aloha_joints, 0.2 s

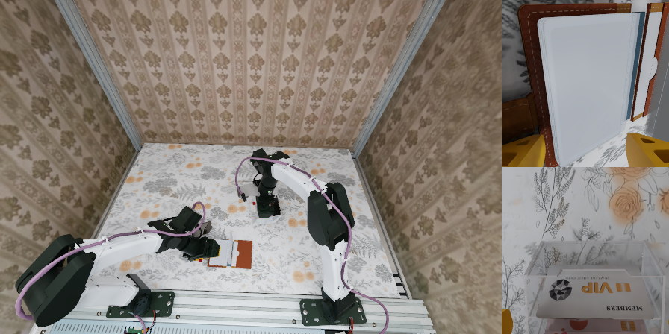R joints 27 119 101 -69 -11 -68, 340 -70 83, -6 19 -98, 99 15 -3, 92. L joints -38 75 30 -24 28 -39, 153 101 30, -2 -57 -82, -1 -82 57, 47. Camera -116 -40 837, 65 1 -76, 3 -100 1
[-0.672, 1.305, 0.516, -0.413, 0.492, -0.686, 0.51, 0.467, 2.081, 1.764, -1.199, -0.184, -1.180, 0.99]

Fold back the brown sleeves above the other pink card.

[-0.672, 1.305, 0.516, -0.413, 0.492, -0.686, 0.52, 0.450, 2.042, 1.788, -1.228, -0.192, -1.203, 1.00]
